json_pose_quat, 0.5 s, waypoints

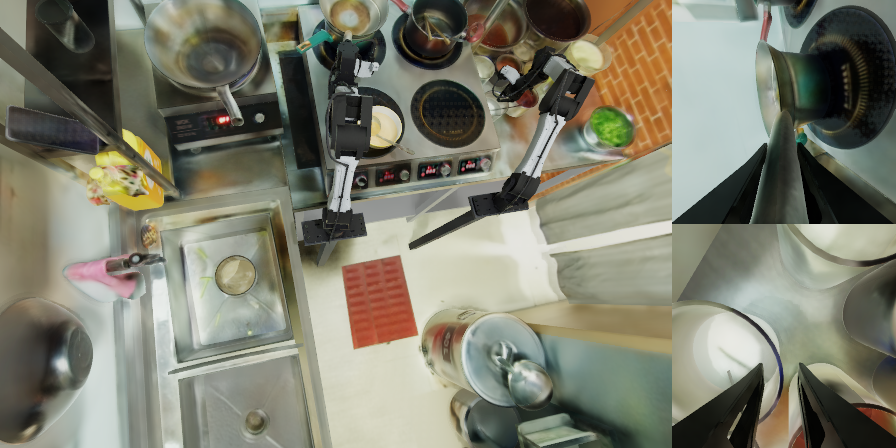R 471 -518 260, 18 17 -97, 64 -77 -1, 37. L 571 167 490, 92 -28 -28, -25 16 -96, 31. Camera -212 437 1382, 21 -14 -97, -18 -98 10
{"right": {"position": [0.471, -0.518, 0.260], "rotation": [0.049, -0.933, -0.337, -0.115], "gripper": 0.037}, "left": {"position": [0.571, 0.167, 0.490], "rotation": [0.377, -0.451, 0.661, -0.466], "gripper": 0.031}}

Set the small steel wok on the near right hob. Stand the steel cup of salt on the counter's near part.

{"right": {"position": [0.472, -0.513, 0.254], "rotation": [0.054, -0.935, -0.331, -0.114], "gripper": 0.000}, "left": {"rotation": [0.377, -0.451, 0.662, -0.466], "gripper": 0.000}}
